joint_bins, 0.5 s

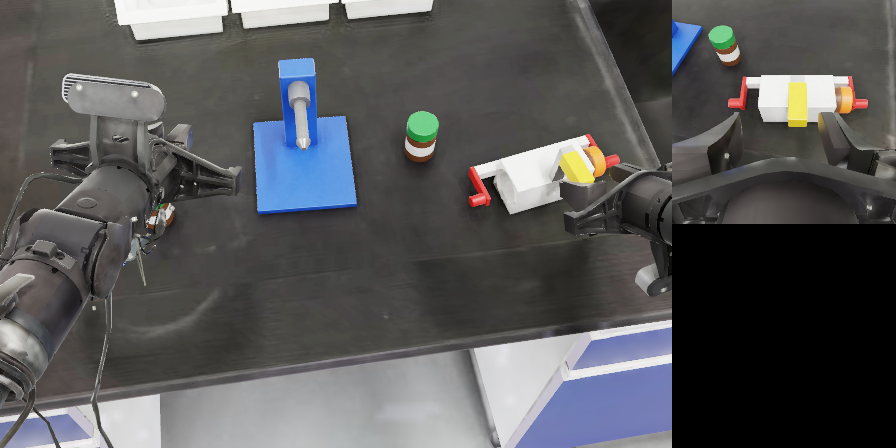R joints -10 98 -51 -87 -20 -104, 445 -301 141, 76 20 -62, 22 -97 -5, 59. L joints -19 95 -71 5 10 -5, 478 145 259, 83 -27 -48, 31 95 0, 6. Camera 13 50 819, 52 -7 -85, -14 -99 0

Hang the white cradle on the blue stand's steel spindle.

127 128 127 123 126 132 167 128 128 128 128 128 128 18
